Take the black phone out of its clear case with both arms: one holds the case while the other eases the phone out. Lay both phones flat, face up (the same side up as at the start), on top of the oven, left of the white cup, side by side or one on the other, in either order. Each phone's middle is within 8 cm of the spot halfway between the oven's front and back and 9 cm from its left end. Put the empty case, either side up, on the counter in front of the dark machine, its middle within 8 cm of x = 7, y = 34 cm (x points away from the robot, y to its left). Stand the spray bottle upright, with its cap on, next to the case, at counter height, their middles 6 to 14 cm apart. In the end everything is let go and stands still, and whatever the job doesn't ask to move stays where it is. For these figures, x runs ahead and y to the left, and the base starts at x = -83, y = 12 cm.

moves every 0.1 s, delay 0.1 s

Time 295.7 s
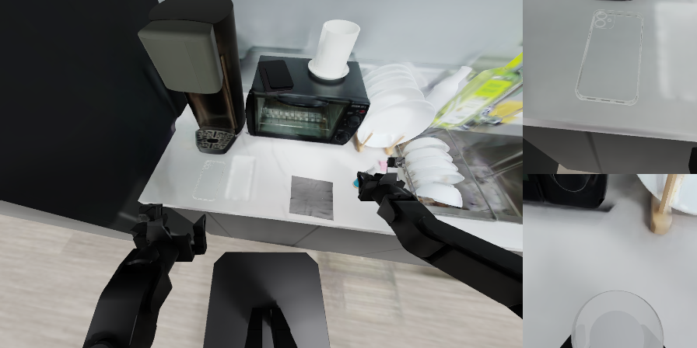C560 R579615316500549587600500500028e631566230 L451602277500558582600501499092e404582178

R500505497
R500504498
R500504498
R500504498
R500504498
R500504497
R500504497
R500503498
R501498500
R501494502
R496484507500498500490
R489475512500496500490
R467476521502491500490
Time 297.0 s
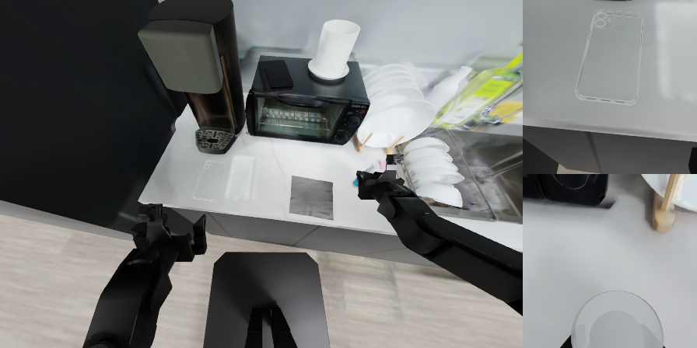C560 R577615317498554584600501502028e630567233 L451602277500558582600501499092e404582178

R450476529505485500490
R437487527504483502490
R435494523503484501490
R436497518501484500490
